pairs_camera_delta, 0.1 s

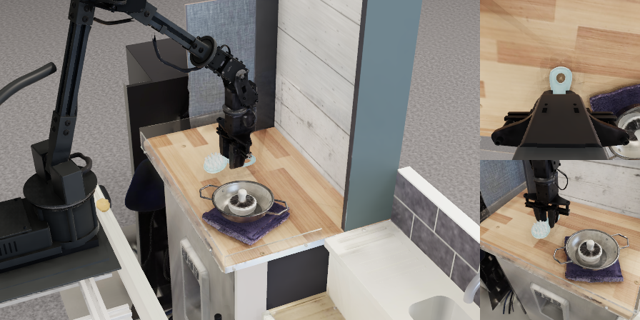R -13 -4 1262, -3 85 52, 52 46 -72, 19. Camera 716, 0 -84 -54

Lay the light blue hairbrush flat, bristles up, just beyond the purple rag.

position x=+30 y=-11 z=-26 rotation rx=+1.2 ry=-11.3 rz=-9.6 grip=-19
